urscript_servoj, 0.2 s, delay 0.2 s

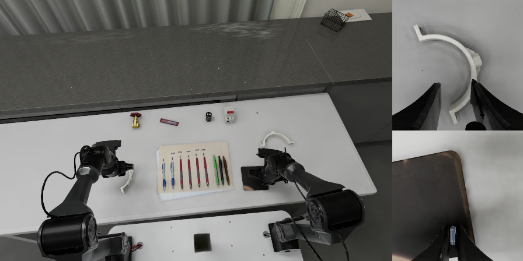R joints 7 82 -29 -1 40 23, 193 -262 16, 0 0 -100, -23 -97 0, 4. L joints 1 79 -45 -4 43 2, 261 294 87, 27 1 -96, 2 -100 0, 29. Camera -109 9 942, 52 -2 -85, -8 -100 -2
servoj([0.1298, 1.4247, -0.5027, -0.0177, 0.6967, 0.4049]) # right
rq_move(245) # right
servoj([0.0222, 1.3843, -0.7845, -0.0760, 0.7520, 0.0388]) # left
rq_move(181) # left

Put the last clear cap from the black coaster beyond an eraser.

servoj([0.1735, 1.3288, -0.6092, -0.0069, 0.8871, 0.3146]) # right
rq_move(255) # right
rq_move(177) # left
